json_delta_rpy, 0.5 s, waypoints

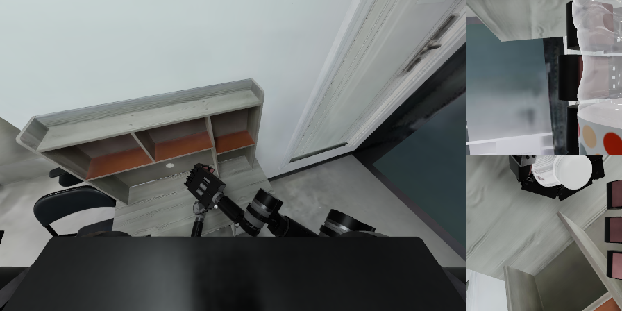R 416 123 605, 0 60 -80, 100 0 0, 66, tips -29 90 162, -19 158 184, -23 183 161, -22 201 133. L 444 59 487, 39 -45 81, -73 39 56, 0, tips -18 -101 152, -25 -97 119, -32 -112 93, -31 -133 70. Base. Camera 113 0 1269, 61 1 -79, 0 -100 -1

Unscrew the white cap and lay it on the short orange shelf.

{"right": {"position": {"x": 5.1, "y": -4.1, "z": -22.8}, "rotation": {"roll": 0.0, "pitch": -0.1, "yaw": 0.1}, "grip": 0.51, "thumb": {"thumb_x": 0.9, "thumb_y": 0.4, "thumb_z": -0.4}, "index": {"index_x": -3.4, "index_y": -5.1, "index_z": -4.6}, "middle": {"middle_x": -3.5, "middle_y": -5.5, "middle_z": -4.5}, "ring": {"ring_x": -3.5, "ring_y": -5.5, "ring_z": -4.1}}, "left": {"position": {"x": -0.1, "y": 0.3, "z": -0.3}, "rotation": {"roll": 0.0, "pitch": 0.4, "yaw": -0.6}, "thumb": {"thumb_x": -0.2, "thumb_y": 0.1, "thumb_z": 0.1}, "index": {"index_x": 0.0, "index_y": 0.2, "index_z": -0.1}, "ring": {"ring_x": -0.8, "ring_y": -0.9, "ring_z": 0.8}}, "base": {"forward": -0.1, "left": -0.3, "turn_left": 0.0}}
